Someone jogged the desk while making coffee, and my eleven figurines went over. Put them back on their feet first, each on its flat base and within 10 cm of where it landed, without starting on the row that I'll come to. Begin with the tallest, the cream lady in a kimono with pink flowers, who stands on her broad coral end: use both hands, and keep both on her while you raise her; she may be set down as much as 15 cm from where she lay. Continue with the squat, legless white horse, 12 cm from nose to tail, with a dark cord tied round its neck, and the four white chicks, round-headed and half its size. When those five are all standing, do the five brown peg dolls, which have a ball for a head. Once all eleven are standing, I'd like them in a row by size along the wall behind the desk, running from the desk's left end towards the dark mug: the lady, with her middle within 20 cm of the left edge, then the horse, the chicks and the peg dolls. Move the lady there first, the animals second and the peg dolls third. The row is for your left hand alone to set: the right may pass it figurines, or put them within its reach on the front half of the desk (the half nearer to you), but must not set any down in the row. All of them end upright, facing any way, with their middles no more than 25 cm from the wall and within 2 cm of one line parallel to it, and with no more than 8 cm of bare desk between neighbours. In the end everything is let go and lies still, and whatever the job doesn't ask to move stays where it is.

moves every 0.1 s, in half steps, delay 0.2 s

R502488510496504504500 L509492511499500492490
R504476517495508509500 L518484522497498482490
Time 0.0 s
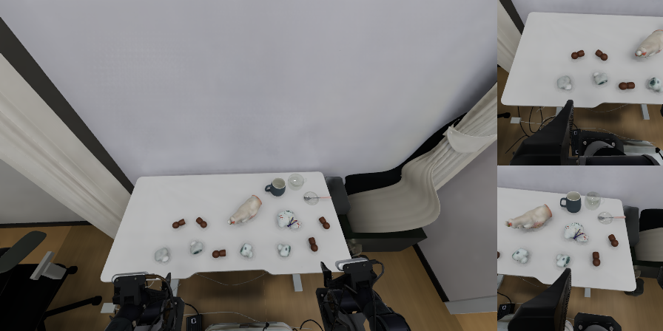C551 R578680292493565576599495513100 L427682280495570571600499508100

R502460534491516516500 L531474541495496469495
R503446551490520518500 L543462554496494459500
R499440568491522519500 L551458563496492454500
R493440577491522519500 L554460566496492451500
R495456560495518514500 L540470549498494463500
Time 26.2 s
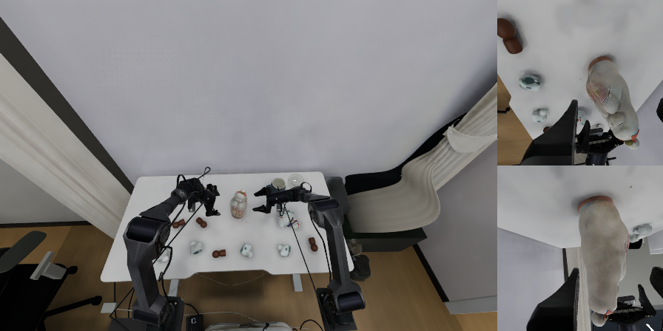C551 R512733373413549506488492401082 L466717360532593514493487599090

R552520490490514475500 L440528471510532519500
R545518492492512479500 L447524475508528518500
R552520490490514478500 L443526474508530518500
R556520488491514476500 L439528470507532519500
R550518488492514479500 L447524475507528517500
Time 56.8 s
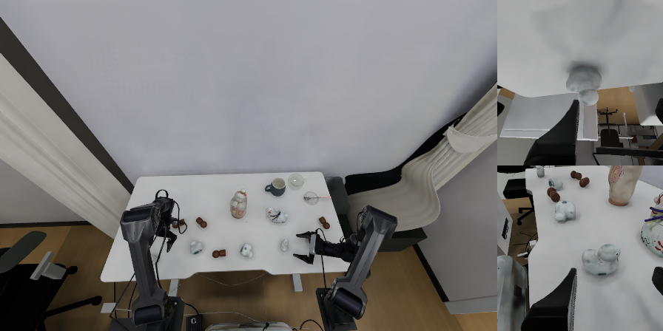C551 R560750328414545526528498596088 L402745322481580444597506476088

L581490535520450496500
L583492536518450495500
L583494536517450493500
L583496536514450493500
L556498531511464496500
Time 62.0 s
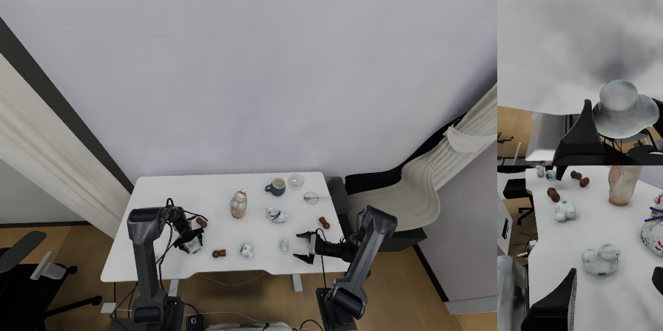C551 R560750328414545526528498596088 L439756324525591466586496551063

L498492506
L499494504
L500496503
hold
hold
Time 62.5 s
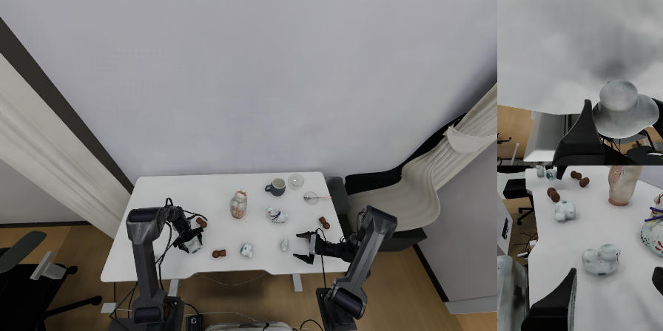C551 R560750328414545526528498596088 L439755324525591467585495552063

L497494500506484502490
L493490499513470503490
L490490496519458506490
L488494495520454507490
L487498497520454510490
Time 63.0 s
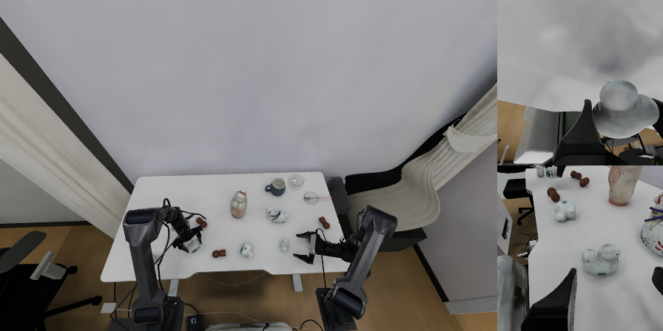C551 R560750328414545526528498596088 L438753324528593474578494562063

L484500497521456513490
L483502498521456519490
L481502497521458521490
L479502497523460526490
L481504497523462528490
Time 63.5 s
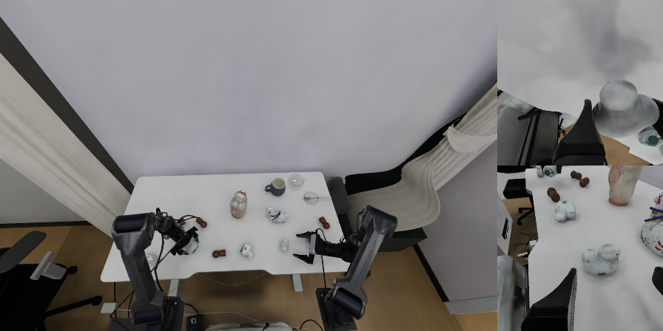C551 R560750328414545526528498596088 L436752323523597497554489583063

L480504496523466531490
L476504494525468535490
L474502493524474540490
L473502495523478544490
L471500493520486547490
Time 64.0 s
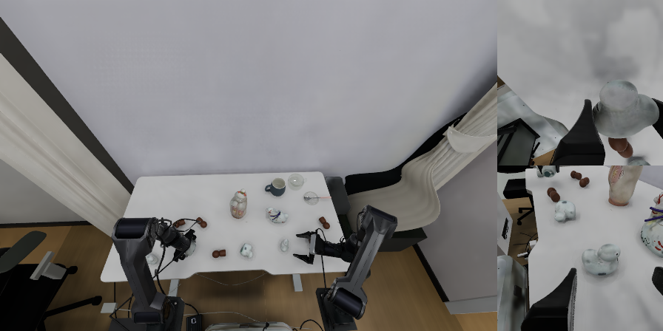C551 R560750328414545526528498596088 L433752322501599515537485592063

L468500491520490550490
L469502486516494551490
L468504485515498553490
L466504481513500554490
L466502481512502556490
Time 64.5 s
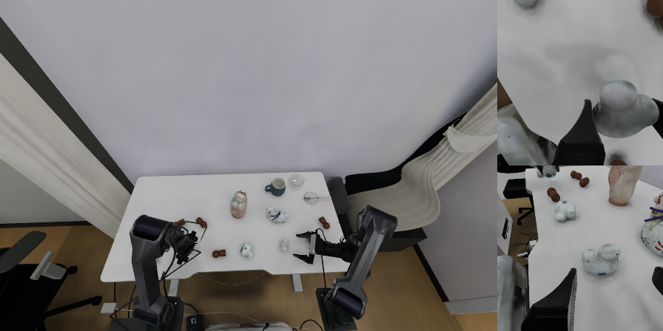C551 R560750328414545526528498596088 L431752323474593527536483592063

L465500482512506556490
L466498484512508556490
L470496492515510556490
L474496496516512554490
L479494500517514553490
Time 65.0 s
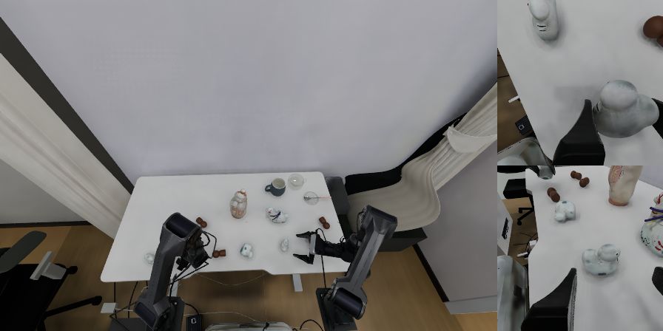C551 R560750328414545526528498596088 L426754318446577534544491589063

L480494501517514553490
L479494500516514549490
L482496500516514546490
L484496500515512540490
L486498501515512537490
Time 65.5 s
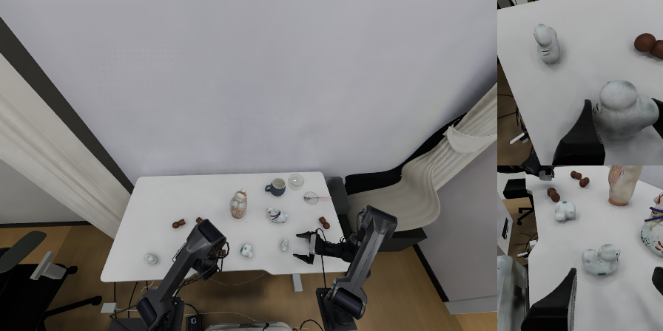C551 R560750328414545526528498596088 L424757318430555545553497585063

L487504502512510529490
L490510502511508523490
L493512502508506515490
L493508502505506512490
L494504500503506508490
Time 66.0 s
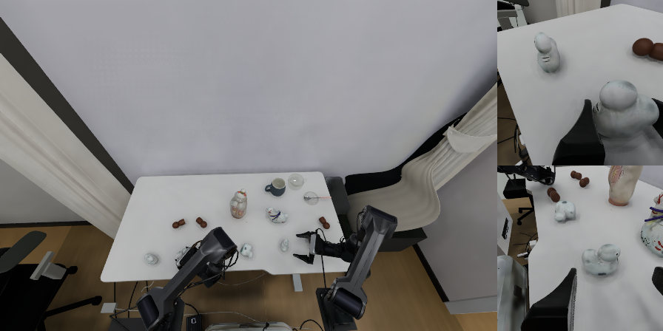C551 R560750328414545526528498596088 L422760318425541552556499583063

L496504499502504507490
L496504499500504506526
L496504499499504504526
L496504499499504504522
L496500499499504504500
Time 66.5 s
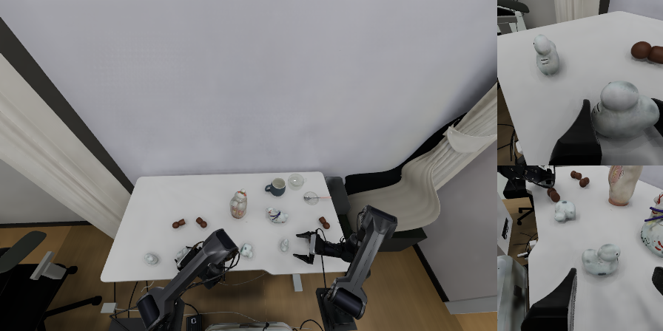C551 R560750328414545526528498596088 L422761318424539553557499582086

hold
hold
L499496501
L510486495500504500500
L521478489499508499500
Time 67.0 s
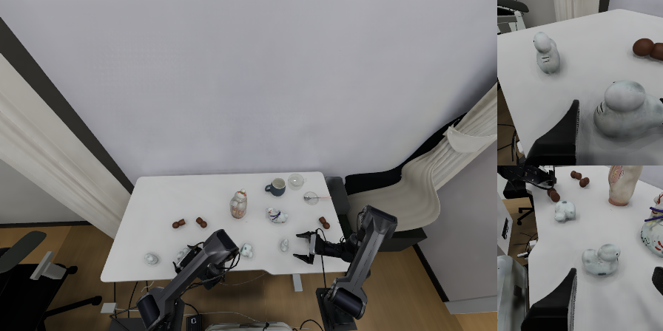C551 R560750328414545526528498596088 L422761318425539553558500582087

L534466477497512495500
L542458465496510489500
L542458462496508486500
L537462464498506485500
L521476473499502489500
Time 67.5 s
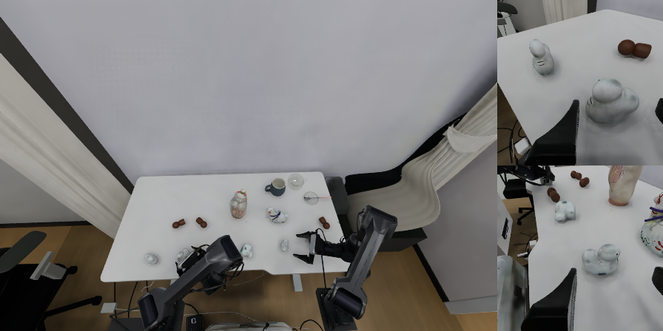C551 R560750328414545526528498596088 L430755314432543560566498575087

L507488483498498493500
L496496489
L495498490
L495498493
L495498493
